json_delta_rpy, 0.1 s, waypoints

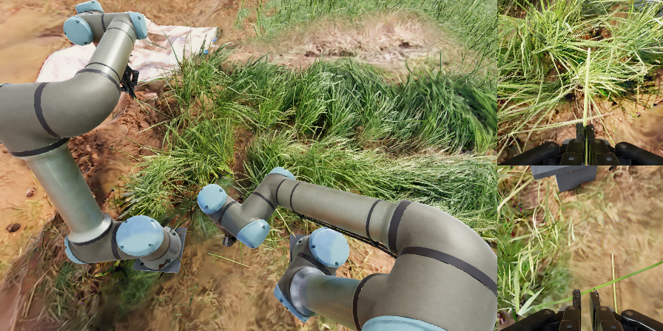R 56 -6 240, -6 -21 -98, -96 29 0, 12. L 556 464 385, -33 -18 -92, -78 61 16, 4. Camera -152 -41 1142, 48 1 -88, 6 -100 1

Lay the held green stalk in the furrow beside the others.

{"right": {"position": {"x": -6.7, "y": -1.0, "z": -18.7}, "rotation": {"roll": -1.1, "pitch": 0.4, "yaw": 1.1}, "grip": 0.14}, "left": {"position": {"x": 30.7, "y": 41.0, "z": -127.3}, "rotation": {"roll": 15.0, "pitch": -4.6, "yaw": 19.0}, "grip": 0.00}}
